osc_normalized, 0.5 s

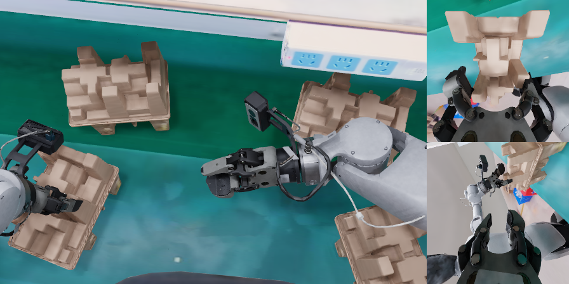R 363 31 320, -20 96 -18, -19 -22 -96, 32. L 319 325 208, 25 -3 -97, -23 -97 -3, 108. Camera 186 2 1042, 31 4 -95, 12 -99 0

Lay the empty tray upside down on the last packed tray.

[0.000, 0.000, 0.000, 0.000, 0.000, 0.000, -0.42, -0.004, 0.001, 0.056, 0.002, 0.003, 0.000, -1.00]
